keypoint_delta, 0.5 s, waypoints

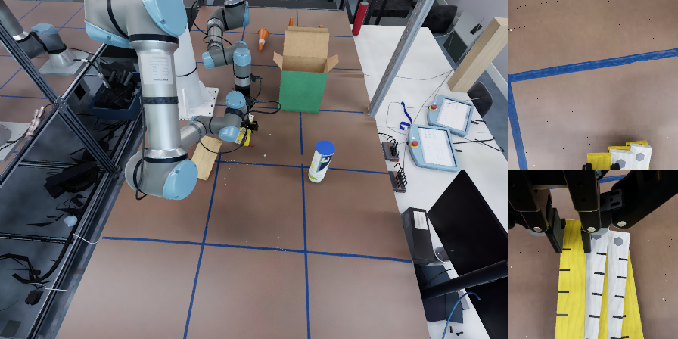R -54 974 924, 7 94 34, 98 0 -20, 87. L -60 946 1027, -2 100 -9, 97 0 -23, 21. Camera 995, 0 82 57, 100 0 0

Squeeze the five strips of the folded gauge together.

R498512501496500500505499499 L500500500479500505521500495
